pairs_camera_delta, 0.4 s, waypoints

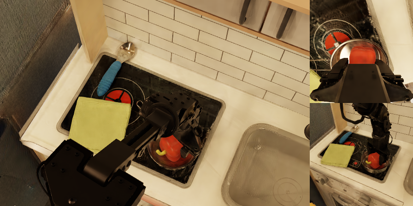R 40 70 879, 1 42 91, 67 68 -32, 44. Camera 865, 0 -42 -91

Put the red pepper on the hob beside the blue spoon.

position x=+1 y=-13 z=-26 rotation rx=-0.7 ry=-0.5 rz=+0.2 grip=-13
